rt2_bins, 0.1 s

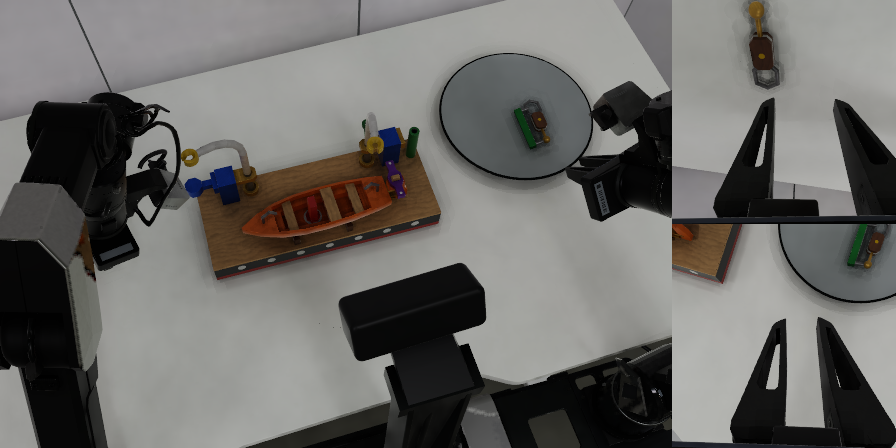R 231 -293 187, 68 19 -71, 26 -97 0, 20. L 342 275 74, 2 23 -97, -97 -25 -8, 39. Camera -105 101 902, 43 -13 -89, -28 -96 0

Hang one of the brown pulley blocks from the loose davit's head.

0 128 128 128 128 128 128 199 131 128 128 128 128 128 151
